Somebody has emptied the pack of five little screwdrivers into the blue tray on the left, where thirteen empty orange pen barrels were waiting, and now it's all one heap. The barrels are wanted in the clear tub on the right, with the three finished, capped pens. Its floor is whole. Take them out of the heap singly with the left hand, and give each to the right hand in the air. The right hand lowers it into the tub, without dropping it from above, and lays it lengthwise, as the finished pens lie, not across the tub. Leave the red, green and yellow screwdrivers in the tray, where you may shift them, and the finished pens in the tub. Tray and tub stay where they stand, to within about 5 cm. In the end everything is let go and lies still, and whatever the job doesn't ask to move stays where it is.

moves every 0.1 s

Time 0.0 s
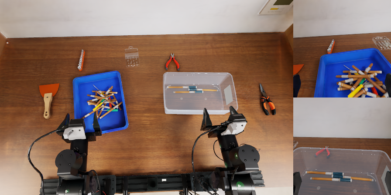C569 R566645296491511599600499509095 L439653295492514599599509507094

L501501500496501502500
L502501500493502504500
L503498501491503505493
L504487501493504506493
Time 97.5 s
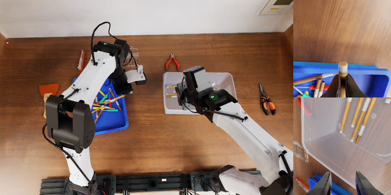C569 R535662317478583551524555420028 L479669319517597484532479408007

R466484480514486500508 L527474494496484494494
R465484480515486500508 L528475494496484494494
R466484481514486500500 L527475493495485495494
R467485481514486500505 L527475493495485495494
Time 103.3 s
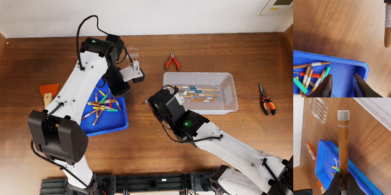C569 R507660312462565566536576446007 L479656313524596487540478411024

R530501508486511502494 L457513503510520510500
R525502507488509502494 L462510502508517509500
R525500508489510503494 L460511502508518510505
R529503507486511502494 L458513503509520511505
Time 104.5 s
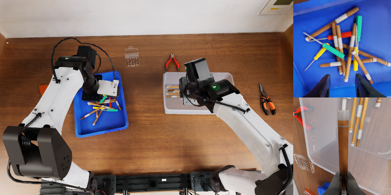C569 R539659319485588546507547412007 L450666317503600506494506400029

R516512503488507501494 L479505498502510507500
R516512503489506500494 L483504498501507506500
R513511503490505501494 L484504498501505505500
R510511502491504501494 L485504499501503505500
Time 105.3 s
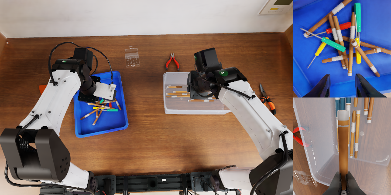C569 R547659321489592537498537407007 L447667317500600508484508402029

R507512500492503500494 L490502498500500503500
R504512499493502501494 L490502498500500503500
R501512497495501501494 L492502499
R500511497495500501494 L495501500
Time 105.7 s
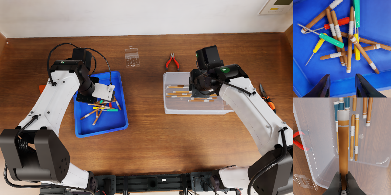C569 R548659322490593535496535406007 L445667317498600508484507402029

R500512496495500501494 L497501500
R500512496495500501494
R500510497496500500494
R500507497497500500494
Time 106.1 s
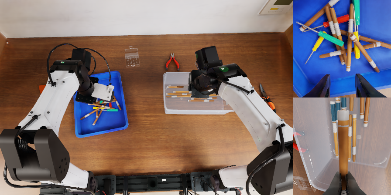C569 R548661321489594533496532405007 L444667317497600508484507402029

R501504498
R501502498
R501502499
R500502499
R500502499
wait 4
L497504497501493497500
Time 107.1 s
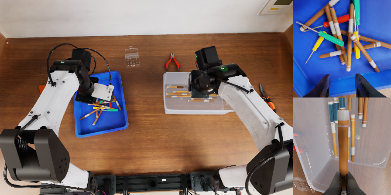C569 R548662321489594532495531405007 L444668317497600508484508402029

L493507494503487494500
L491509491503481491500
L493509490503479489500
L496510490503479488500
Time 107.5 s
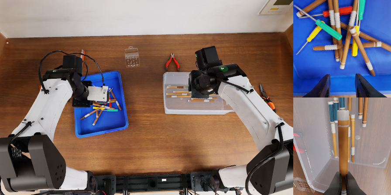C569 R548662321489594532495531405007 L439671314501599513502513401029

L497510489502479487500
R493514499495500499494 L499509490502480487500
R485527498491499499494 L500507492503481488500
R482531499490500499494 L502506493502484489500
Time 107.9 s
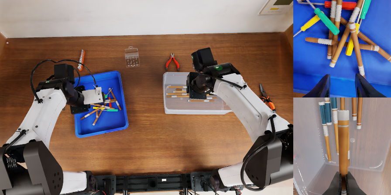C569 R547668320490597524495524403007 L436674311507598517524515404029

R478528499491500499494 L502506493502485489500
R476526500492500499494 L501506493502485489500
R477522502494500499494 L501506493502486489500
R484510504 L503503496501490492500
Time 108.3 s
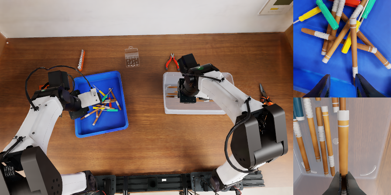C569 R541680317493599511497511401007 L434677308512597521538515409029

R491497507 L505500499500495494500
R494490510504500501494 L506499501500497495500
R494490510504500501494 L505499501500498496500
R495503506500500500494 L505512501497499496500
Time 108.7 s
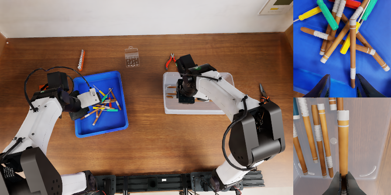C569 R540681317493599511496510401007 L435677308513597522541515410029

R496512503497500498494 L505521501494499496500
R498520499494499497494 L504529499492499496500
R499519498495499498494 L504531497490499496500
R499513501497499498494 L504526497492500496500
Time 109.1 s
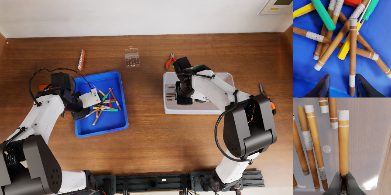C569 R540687316495600504496504400007 L435682308515597517542510410029

R499510501498499499494 L504522497493500496500
R498509502498499499494 L504519496494500496500
R499507502 L504517495493500497500
R498506502499499499494 L504517495494500497500
